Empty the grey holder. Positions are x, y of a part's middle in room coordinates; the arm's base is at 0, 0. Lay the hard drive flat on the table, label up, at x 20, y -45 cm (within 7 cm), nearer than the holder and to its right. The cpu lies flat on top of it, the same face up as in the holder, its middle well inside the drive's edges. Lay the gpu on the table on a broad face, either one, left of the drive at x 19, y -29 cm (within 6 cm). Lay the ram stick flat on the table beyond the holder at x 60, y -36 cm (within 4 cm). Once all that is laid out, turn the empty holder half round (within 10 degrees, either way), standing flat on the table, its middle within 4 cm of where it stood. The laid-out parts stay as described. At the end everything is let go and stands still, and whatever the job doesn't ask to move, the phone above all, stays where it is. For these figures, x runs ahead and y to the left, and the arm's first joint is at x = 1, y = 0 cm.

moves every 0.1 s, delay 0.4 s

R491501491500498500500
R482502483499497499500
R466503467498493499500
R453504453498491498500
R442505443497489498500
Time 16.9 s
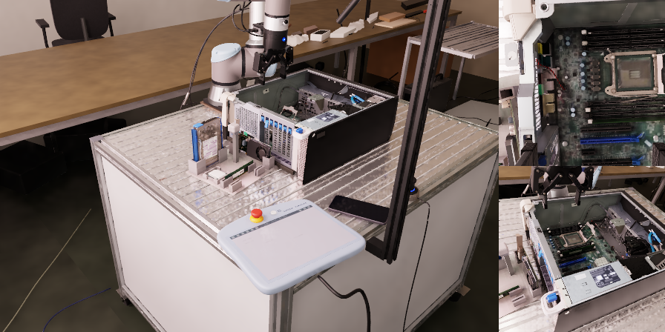C530 R514633608497600505578499562087

R434506436497487497500
R433514435497488497500
R433521436497488497500
R443528445497490498500
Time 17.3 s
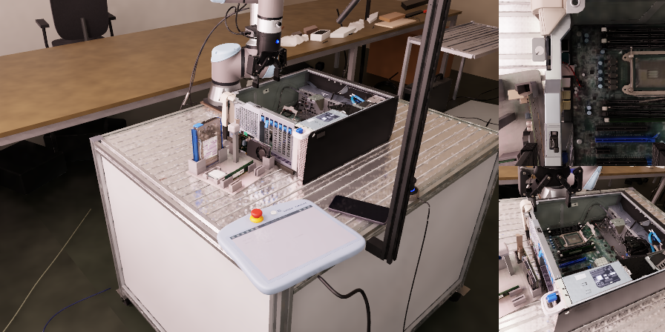C530 R506634600497600504575499566087

R452532455498492499500
R467525469499495499500
R480517481499497500500
R489509489
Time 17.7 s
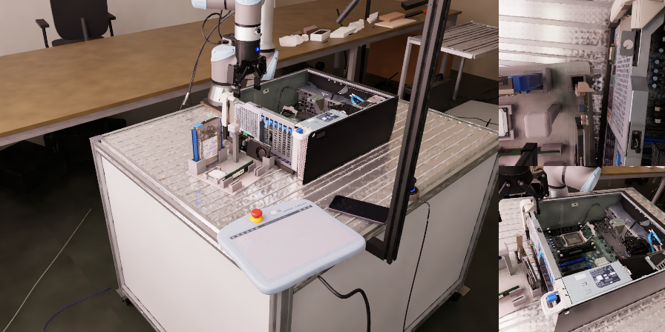C530 R490638584500600501568499574087

R495504495
R497502497
R499501498
hold
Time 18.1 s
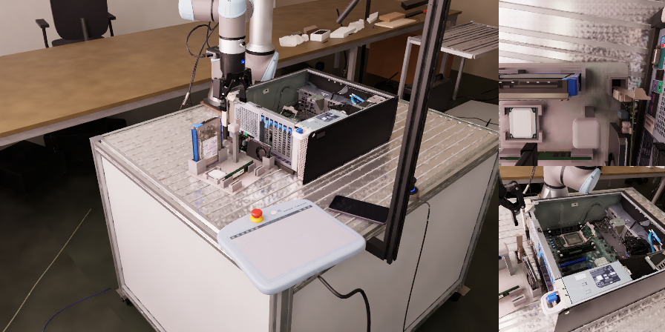C530 R483643577500600500564500576087

hold
hold
hold
hold
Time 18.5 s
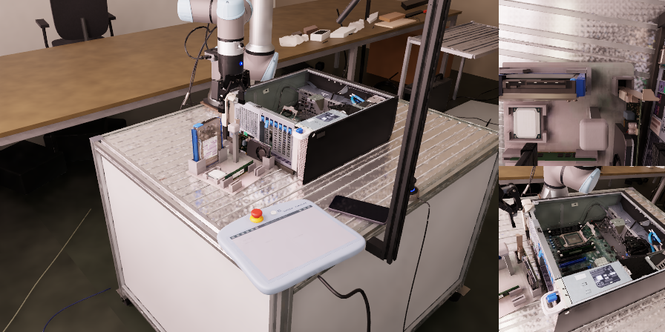C530 R482644576500600500564500577087

R501507501500500500488
R502516501500500500488
R503525502500499500476
R503533503500499500476
R503540503500499500484
R503545502500500500485
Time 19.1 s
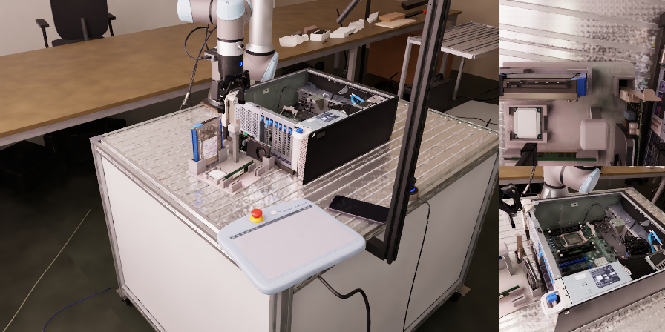C530 R482645576500600500564500577082

R502542502501500499495
R501538502
R501526502501500499460
R501517501500500500460
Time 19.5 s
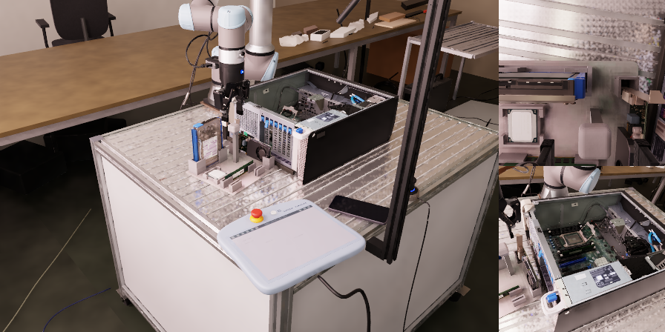C530 R483654576500600500564501577062

R501509501500500500460
R501504501
R501501501500500500460
R500500501500500500469
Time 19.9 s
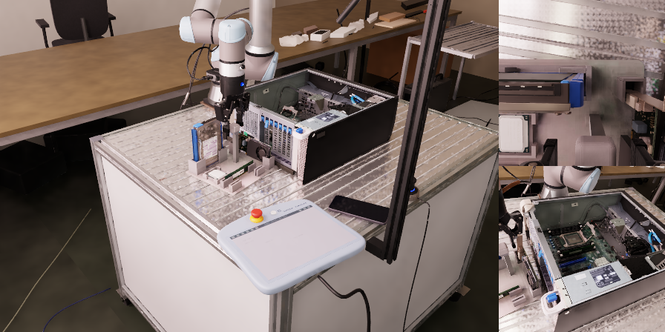C530 R483661577500600500564500577052

R496500498500500500469
R492500494500500500469
R488500491
R485500487
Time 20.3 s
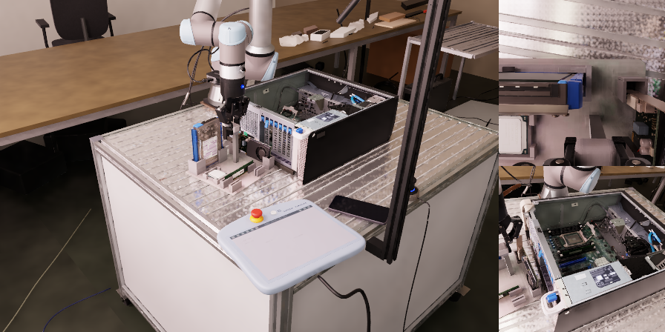C530 R483661577500600500564500577031

R483500486
R482500485
R482499485
R482499485
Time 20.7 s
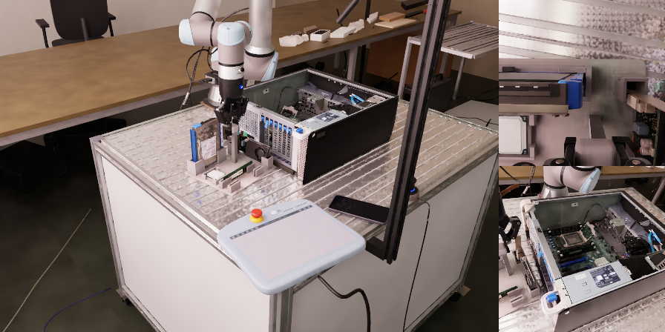C530 R481661575500600500564500577031

R482499485
R482499485
R487499488
R491499492
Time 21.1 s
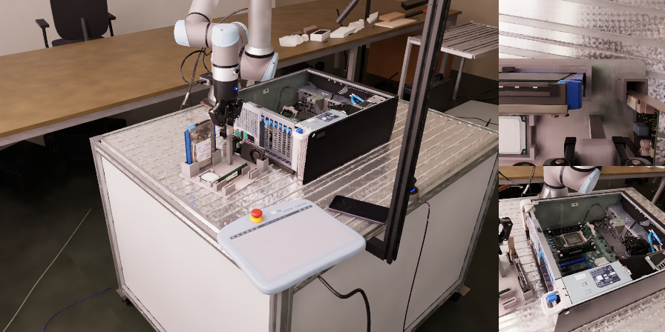C530 R477661572500600500564500577031

R495499495500500500524
R497499497500500500524
R498499498500500500524
R499499499500500500524
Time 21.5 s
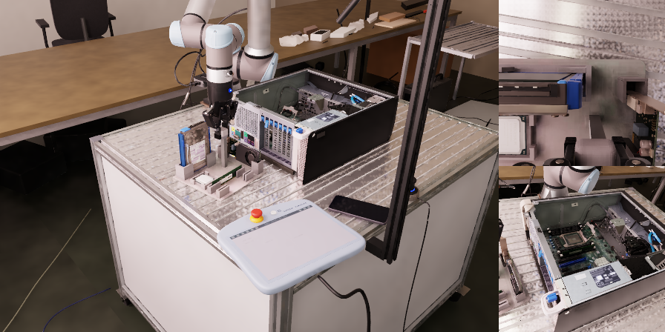C530 R473661568500600500564500577031

R499500500500500500517
hold
hold
hold
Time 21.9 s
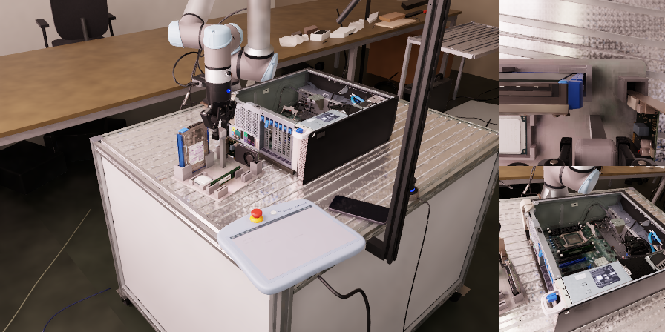C530 R473661568500600500564500577052

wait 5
R504492497
R508484493
R517475491
R525469489500501500500
R538472493500503500500
R549477498500504500500
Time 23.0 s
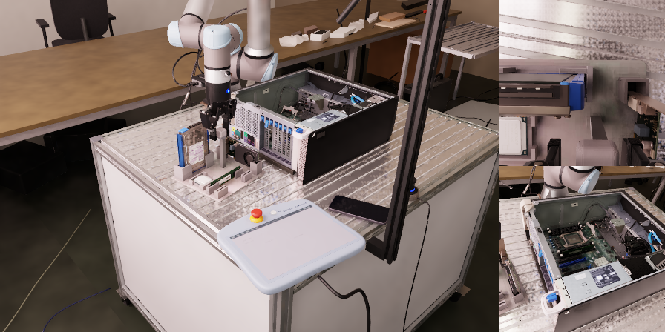C530 R473661568500600500564500577055

R551483501500505500500
R549488504500505500500
R536492503499504500500
R524494502
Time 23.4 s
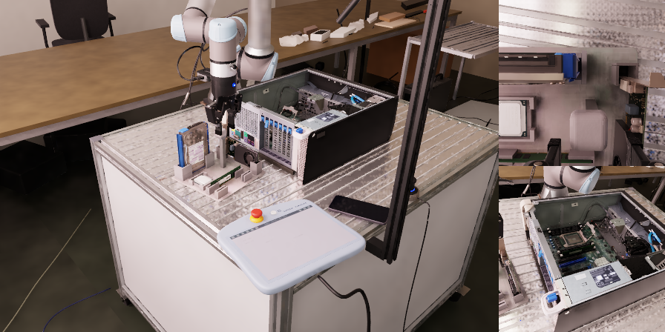C530 R480655566500600501565499576055

R513496501
R507497500
R503498500
R502498500
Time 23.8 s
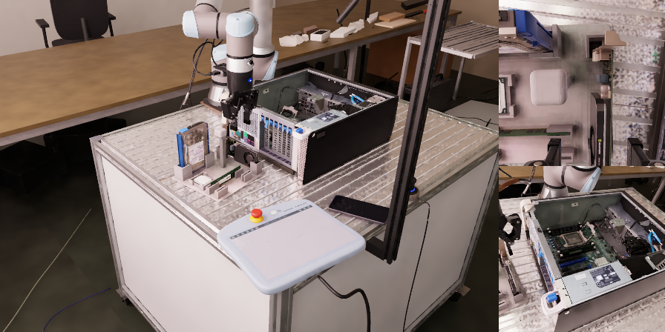C530 R491652567500600501567499574055

hold
hold
hold
hold
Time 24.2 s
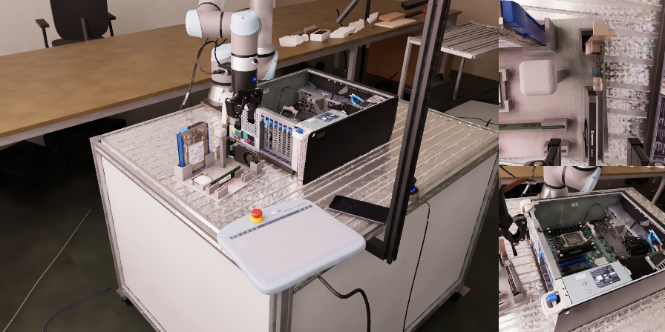C530 R492652567500600500568500573055

hold
R500511499
R500522499
R501539499
R501553499
R501559499501500500495
R501562500501500500495
R501556500501500500495
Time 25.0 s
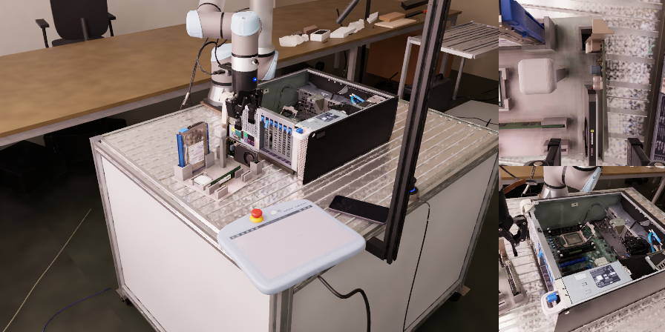C530 R492654567500600499568500573055

R500551500
R500540501
R500531501
R500521501500500500460
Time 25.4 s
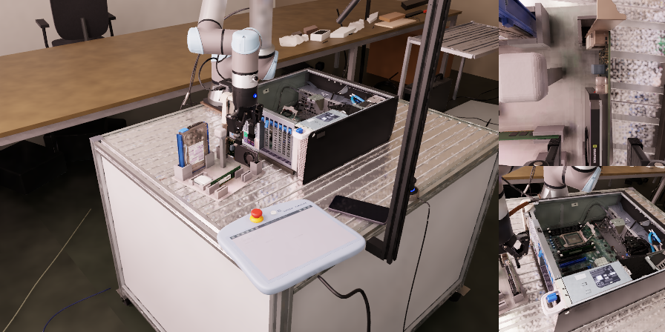C530 R493670566500600500568500573049

R500513501500500500460
R500507501500500500460
R500503500
R500501500500500500465
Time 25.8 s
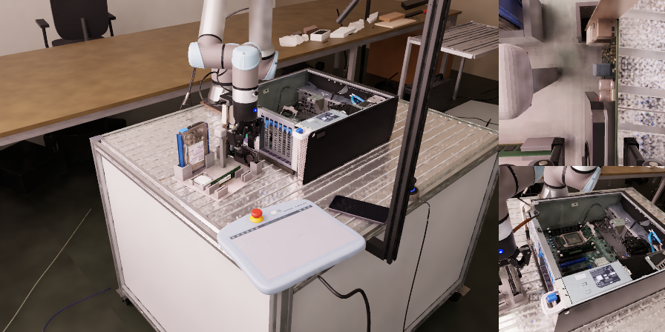C530 R493677566500600500568500573049

R500500500500500500480
R500495500500500500480
R500490500500500500480
R500479500
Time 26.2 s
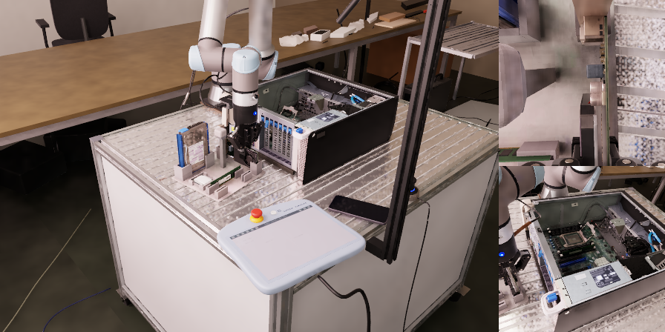C530 R493678566500600500568500573019

R500469499
R500463499
R500460499
R499469499
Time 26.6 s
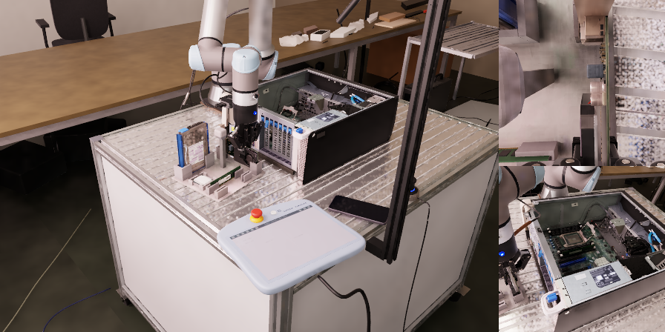C530 R493677567500600500568500573019

R499478499
R499487499
R499493499
R499496499
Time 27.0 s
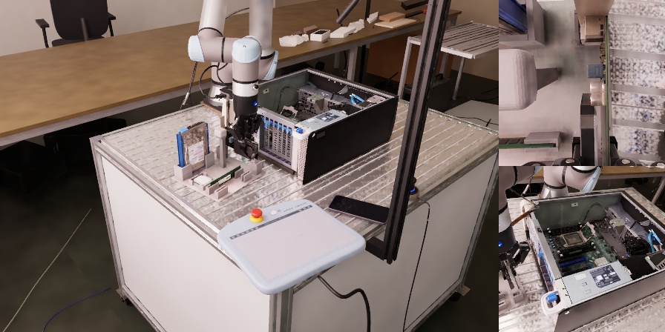C530 R493668567500600500568500573019

R500498499
hold
hold
hold
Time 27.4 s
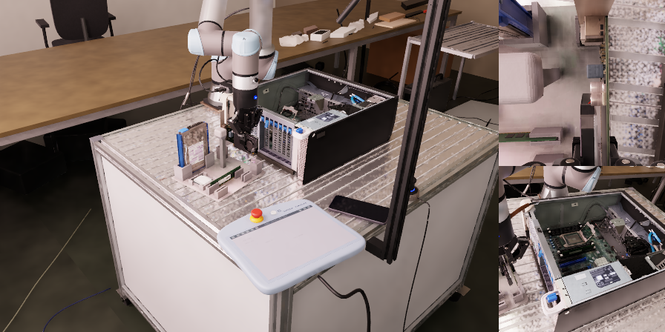C530 R493665567500600500568500573019

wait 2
R498487500
R496474499
R493451498
R490431497
R482419505503500498490
R476412513505501495490
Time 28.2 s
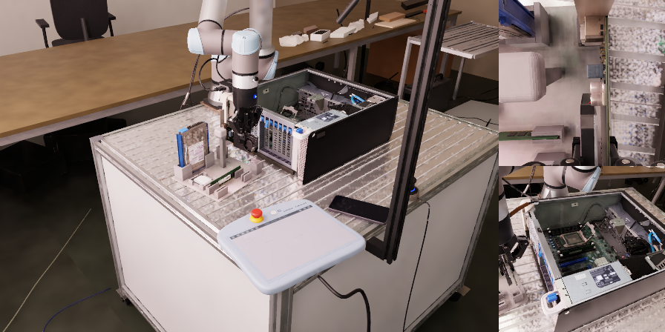C530 R493664566500600500568500573019

R463427533511502489490
R454444551515503484490
R446464567519504479490
R442478577522505476490
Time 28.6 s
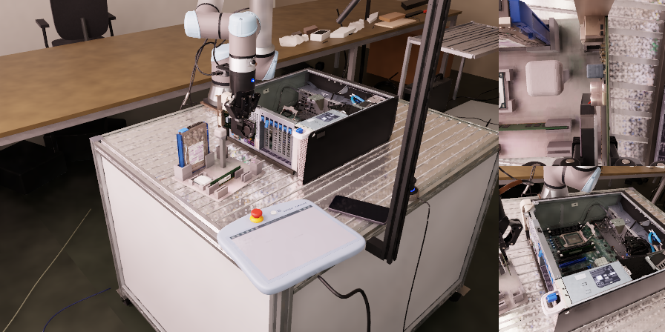C530 R489645567502600502568497573019

R440488582523505474490
R439494584524506473490
R441504584525506472490
R442513583525506472490
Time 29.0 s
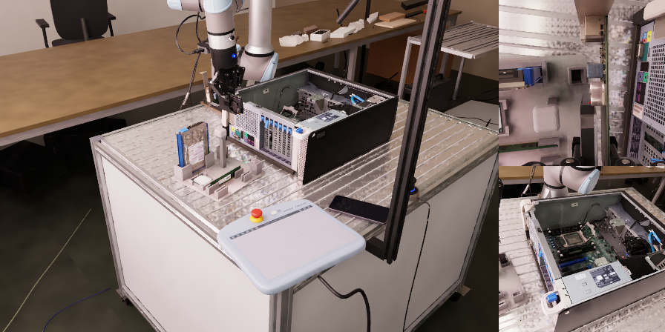C530 R476634581517597517568476569019

R454537569524506473490
R466559556522505475490
R479578539519504479490
R488591527517504481490
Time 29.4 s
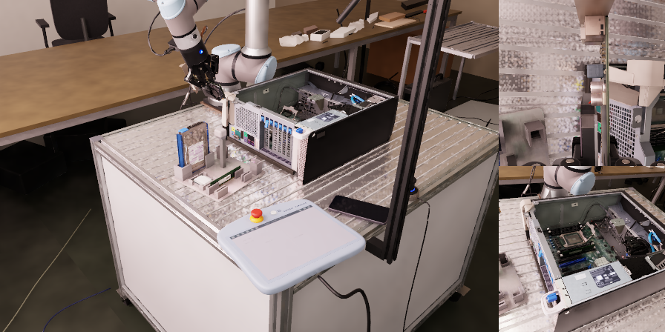C530 R461635601539586534563448558019

R494597519515503484490
R498600514514503485490
R500589511512502487490
R501578509510502489490
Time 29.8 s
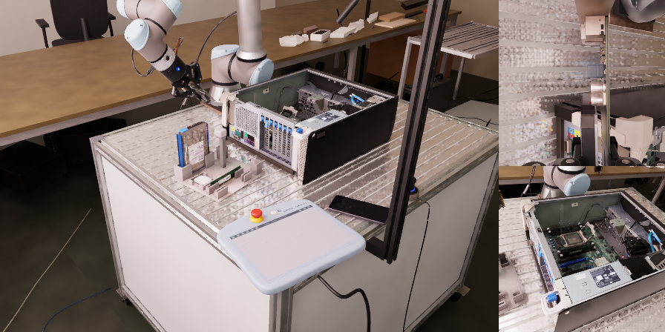C530 R454651611555570545553429546019

R501560507507502492490
R502545505505501495490
R501530503500501500514
R500519501496500505508
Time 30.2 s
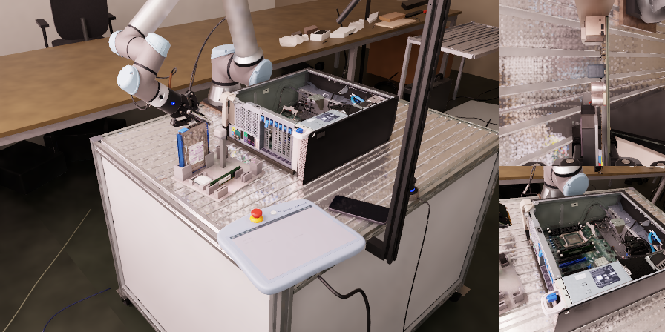C530 R453671613562560550546420538019

R499511500491500512518
R498507499487500517518
R496504497485500519519
R494503496485500519516
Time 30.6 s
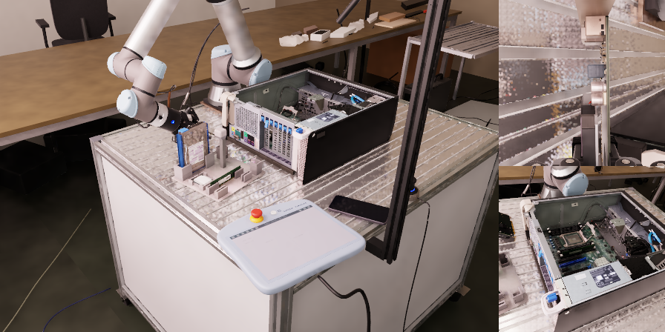C530 R453682614564558551545418536022

R488503491488500515508
R482502487491500511507
R478502484494500508500
R476502482496500506500
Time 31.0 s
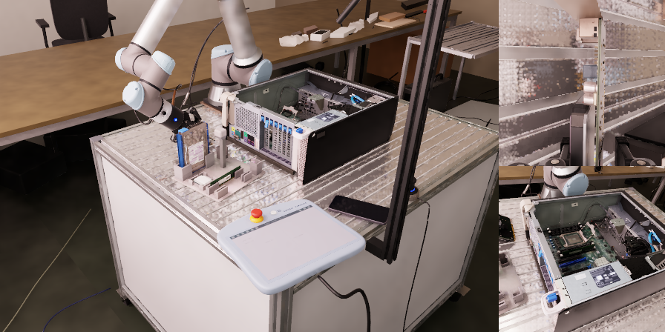C530 R452683613554572543556431545040

R480501485497500504500
R486501490498500503500
R492501495
R496501498
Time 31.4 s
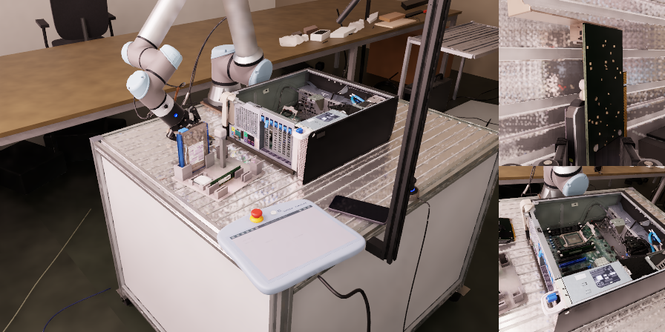C530 R449683610549579538561438549044

R498501500
hold
hold
hold
